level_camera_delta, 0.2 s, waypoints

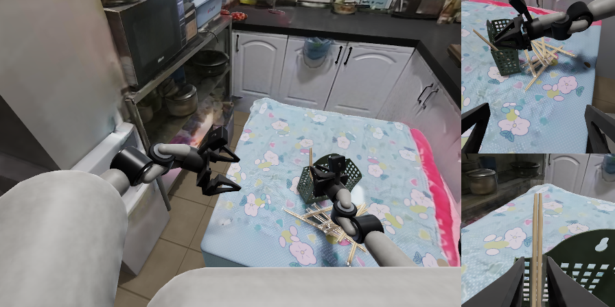R 285 578 497, -24 19 95, 97 -4 25, 20. L 14 447 369, 89 45 1, 1 1 -100, 89. Base. Camera 730, 0 71 70, 100 0 0

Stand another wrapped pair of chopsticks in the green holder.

R497499495500499500510 L500500500 B500500500
